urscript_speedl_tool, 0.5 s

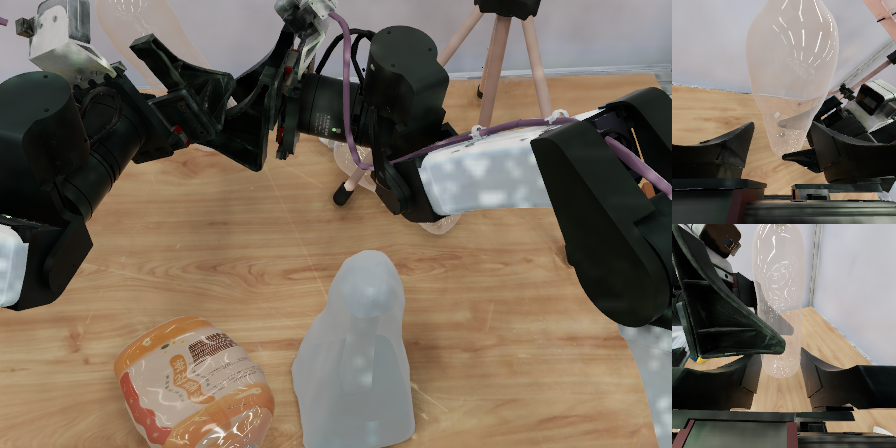R -121 493 569, -97 -12 20, 18 10 98, 55. L -146 473 577, 31 -1 95, 82 -50 -27, 90. Camera 707, 0 76 65, 100 0 0

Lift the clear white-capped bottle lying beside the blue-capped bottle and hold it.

speedl(in_tool([-0.001, 0.002, -0.001, -0.01, 0.00, 0.00]), a=5) # right
rq_move(215) # right
speedl(in_tool([-0.008, -0.002, 0.001, 0.00, 0.00, 0.00]), a=5) # left
rq_move(1) # left
